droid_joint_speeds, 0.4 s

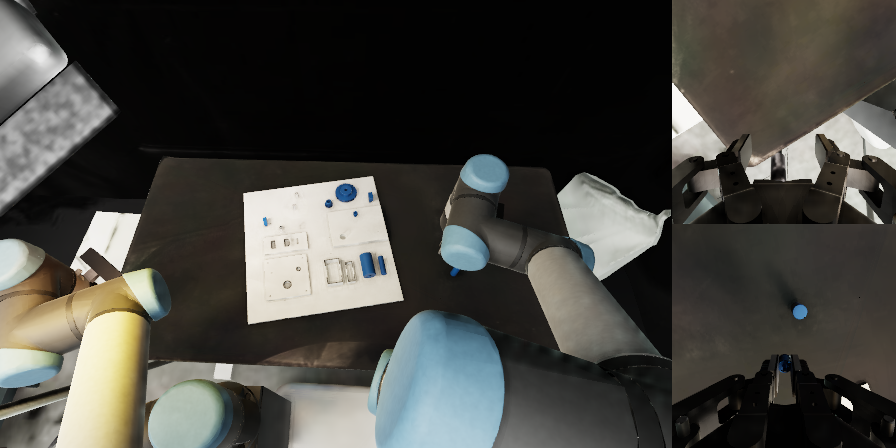R joints -200 -97 137 -130 -90 86, 371 -241 97, -1 0 -100, -96 26 1, 11. L joints -157 -119 143 -113 -90 58, 180 469 143, 0 0 -100, -58 -81 0, 58. Camera -16 2 894, 49 2 -87, 2 -100 -2

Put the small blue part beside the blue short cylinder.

[-0.24, 0.15, 0.14, -0.29, 0.01, -0.58, 1.00, 0.00, 0.00, 0.00, 0.00, 0.00, 0.00, 0.32]
